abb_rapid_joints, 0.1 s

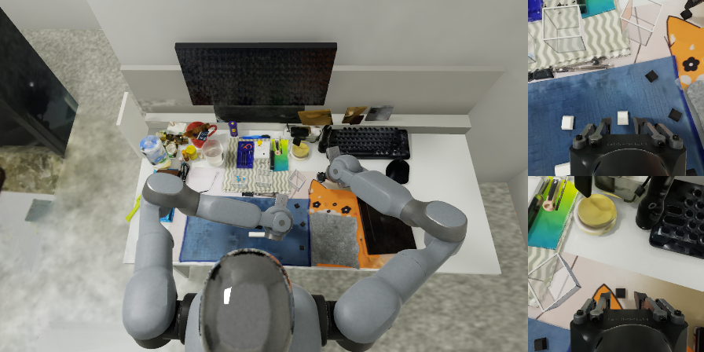R joints 5 42 -70 84 108 -40 28, 568 -250 39, 33 8 -94, 26 -97 0, 35. L joints -3 -76 80 -99 -136 0 -69, 392 -72 31, 34 -6 -94, -21 -98 -1, 34. Camera -41 -31 1357, 42 2 -91, 1 -100 -1
T_ROB_R: MoveAbsJ [4.9,42.4,-70.1,83.8,107.7,-40.4,28.3], vmax, fine, tool0;
T_ROB_R: g_MoveTo 35.2;
T_ROB_L: MoveAbsJ [-2.9,-76.1,79.7,-98.7,-136.0,0.3,-69.4], vmax, fine, tool0;
T_ROB_L: g_MoveTo 34.0;

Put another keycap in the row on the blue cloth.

T_ROB_R: g_MoveTo 33.8;
T_ROB_L: MoveAbsJ [-2.5,-76.2,79.5,-98.4,-135.8,-0.5,-69.3], vmax, fine, tool0;
T_ROB_L: g_MoveTo 34.5;
